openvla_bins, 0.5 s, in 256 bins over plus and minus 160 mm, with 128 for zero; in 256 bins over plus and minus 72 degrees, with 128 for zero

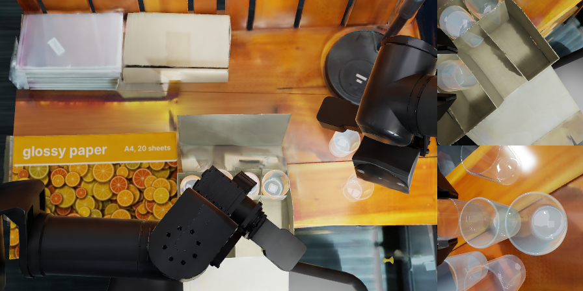R 328 33 945, 33 37 87, 42 -88 22, 43. L 9 119 902, 1 22 97, -62 76 -17, 48. Camera 990, 0 -23 -97

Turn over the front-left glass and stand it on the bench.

128 128 128 128 128 128 81 128 130 128 128 128 129 119
